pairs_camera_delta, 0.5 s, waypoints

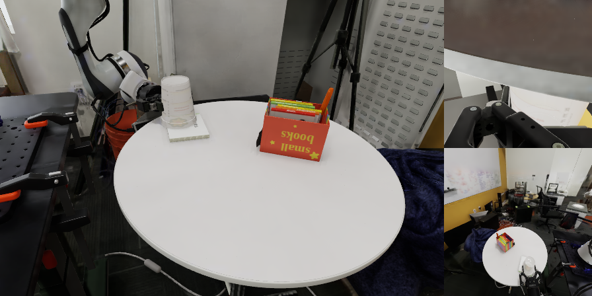R -112 -113 690, 60 24 -77, 79 -31 52, 81. Camera 352, 4 -83 -55

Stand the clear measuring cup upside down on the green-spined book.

position x=+1 y=-2 z=+0 rotation rx=+0.7 ry=-1.1 rz=+0.7 grip=+7
